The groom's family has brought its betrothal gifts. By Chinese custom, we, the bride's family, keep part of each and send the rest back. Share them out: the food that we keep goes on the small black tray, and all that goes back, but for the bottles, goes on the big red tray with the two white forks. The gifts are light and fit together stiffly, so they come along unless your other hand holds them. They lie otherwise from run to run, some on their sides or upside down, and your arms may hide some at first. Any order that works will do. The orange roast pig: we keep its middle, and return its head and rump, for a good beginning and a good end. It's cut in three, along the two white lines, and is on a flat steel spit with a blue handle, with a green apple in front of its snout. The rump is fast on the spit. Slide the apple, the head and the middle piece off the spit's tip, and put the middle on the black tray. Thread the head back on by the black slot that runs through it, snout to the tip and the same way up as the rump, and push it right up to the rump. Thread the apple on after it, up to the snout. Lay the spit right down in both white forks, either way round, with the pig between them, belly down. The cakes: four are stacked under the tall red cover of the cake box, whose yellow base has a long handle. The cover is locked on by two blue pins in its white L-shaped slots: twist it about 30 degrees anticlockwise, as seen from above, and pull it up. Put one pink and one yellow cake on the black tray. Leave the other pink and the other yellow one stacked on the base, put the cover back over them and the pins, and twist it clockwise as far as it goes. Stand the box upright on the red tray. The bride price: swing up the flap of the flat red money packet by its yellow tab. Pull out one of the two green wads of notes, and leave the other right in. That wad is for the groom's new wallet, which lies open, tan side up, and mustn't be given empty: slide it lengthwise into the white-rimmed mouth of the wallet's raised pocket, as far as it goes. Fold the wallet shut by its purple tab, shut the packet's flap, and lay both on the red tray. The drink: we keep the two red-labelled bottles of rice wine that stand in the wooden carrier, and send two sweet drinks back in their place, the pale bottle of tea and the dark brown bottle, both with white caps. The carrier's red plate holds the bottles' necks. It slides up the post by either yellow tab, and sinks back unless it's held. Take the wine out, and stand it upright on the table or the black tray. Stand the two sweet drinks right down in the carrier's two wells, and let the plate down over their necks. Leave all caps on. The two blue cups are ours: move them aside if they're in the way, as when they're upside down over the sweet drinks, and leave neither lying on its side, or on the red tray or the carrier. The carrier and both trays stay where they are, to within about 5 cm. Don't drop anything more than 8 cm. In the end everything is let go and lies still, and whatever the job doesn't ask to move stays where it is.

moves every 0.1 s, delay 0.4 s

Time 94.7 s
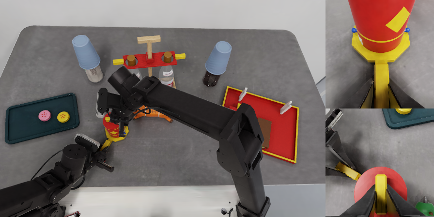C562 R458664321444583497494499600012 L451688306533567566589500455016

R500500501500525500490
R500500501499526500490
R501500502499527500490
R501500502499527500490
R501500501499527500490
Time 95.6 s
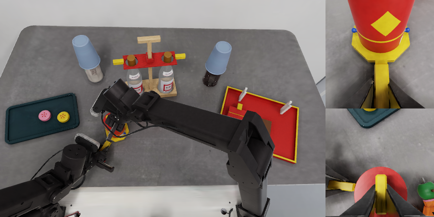C562 R458664322449583524541499591012 L451688306534567566589500454016

R502501500499496500490
R501500499499496500490
hold
hold
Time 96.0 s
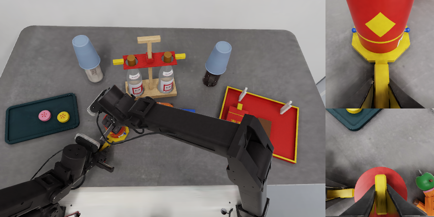C562 R458664322452583530551498586012 L451688306534567566589500454016

hold
hold
hold
hold
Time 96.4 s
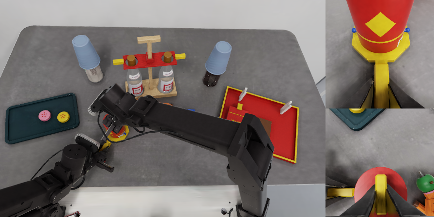C562 R458664322451583528548499588012 L451688306534567566589500454016

hold
L500500501500500501529
L500500500500500501529
L498501499499500501523
L494506496497499503500
L489499488497499503500
L487488481
L484485476498499502500
L483488473496499503500
